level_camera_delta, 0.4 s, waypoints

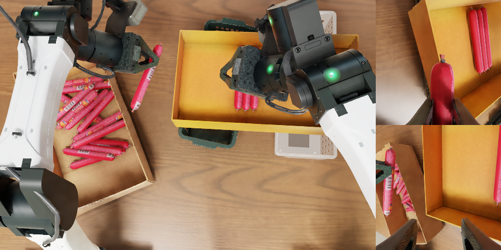R 26 618 224, -56 78 28, 80 60 -8, 39. L -133 669 280, 61 78 10, 77 -57 -29, 17. Camera 875, -9 97 22, 100 9 0

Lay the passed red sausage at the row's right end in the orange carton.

R484489493500499514499 L558489500484486477492
